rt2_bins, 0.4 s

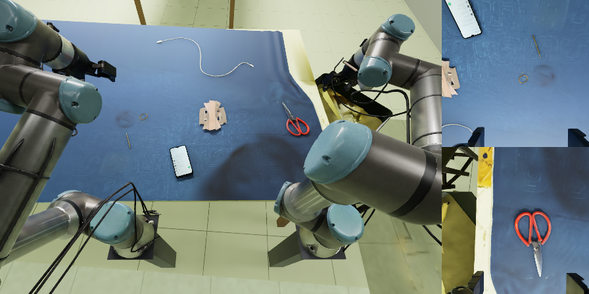R 490 -416 282, 25 8 -97, -12 99 5, 87. L 377 403 426, 50 -2 -87, 0 100 -2, 88. Camera -178 38 921, 53 -1 -85, 0 -100 1

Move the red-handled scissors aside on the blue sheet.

0 162 158 49 122 150 139 1 128 128 128 128 128 128 0
